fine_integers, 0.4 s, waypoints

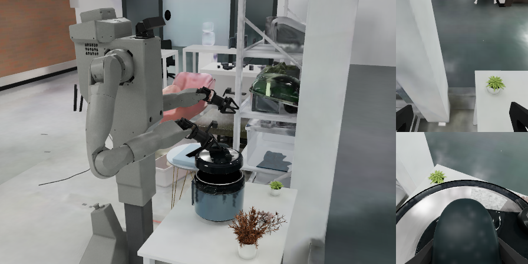R 465 17 361, 74 38 -56, 44 -90 -3, 53. L 447 437 435, 92 1 -39, 1 -100 -2, 89. Camera 936 -1670 1080, -31 89 -34, 95 33 0
46478,1709,36149,-25208,-5574,-13337,5279,44727,43650,43466,-26033,121,-17170,8930

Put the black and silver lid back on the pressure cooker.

47012,-944,32578,-25941,-4909,-13713,1221,44729,43630,43477,-26034,145,-17165,8930
